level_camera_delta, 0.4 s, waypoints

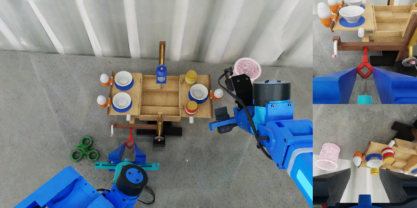R 198 598 260, -15 82 55, -97 0 -25, 54. L -73 726 205, 1 50 87, 100 1 -2, 27. Camera 802, 1 91 42, 100 -1 0

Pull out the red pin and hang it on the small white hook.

R501500500500500500501 L501500490499501499473
